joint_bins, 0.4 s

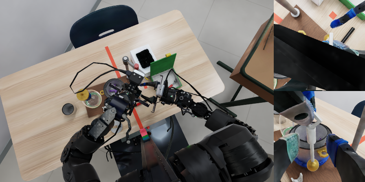R joints -12 38 -26 89 13 23 30, 257 -63 182, 63 78 -4, 78 -63 4, 30. L joints -37 -18 57 111 -37 13 79, 262 -42 207, 33 -43 -84, -80 -61 -1, 4. Camera 144 1 770, 18 -8 -98, -41 -91 0

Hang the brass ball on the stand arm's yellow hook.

132 124 126 127 127 128 124 83 128 128 128 128 128 128 128 0
